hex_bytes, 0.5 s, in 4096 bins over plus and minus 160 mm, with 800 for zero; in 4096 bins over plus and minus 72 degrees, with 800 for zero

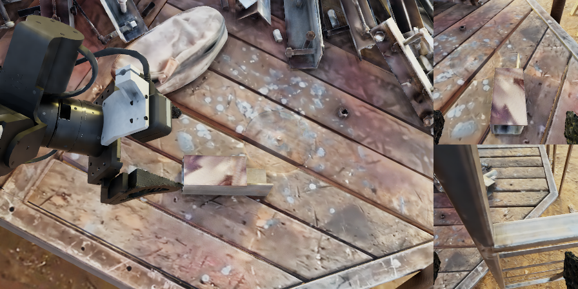R 370 403 115, 39 57 73, 88 0 -47, 94. L 28 618 288, 90 44 4, 4 1 -100, 93. Camera 713, 12 90 43, 99 -13 0

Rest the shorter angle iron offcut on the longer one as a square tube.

8008008008008008000007FA8038068008007F9000
